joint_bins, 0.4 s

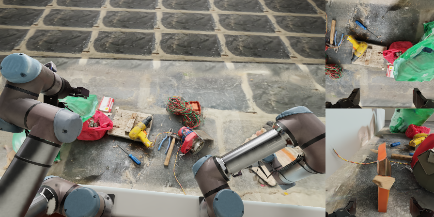R joints 23 -30 111 -111 -74 9, 287 -435 92, -7 87 -48, 100 9 1, 88. L joints 73 -125 113 -101 -82 -15, 372 344 715, 44 2 -90, -1 100 1, 87. Camera -93 -15 1308, 57 -1 -82, 1 -100 2

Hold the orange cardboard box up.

128 128 127 128 128 128 255 128 128 128 128 128 128 254
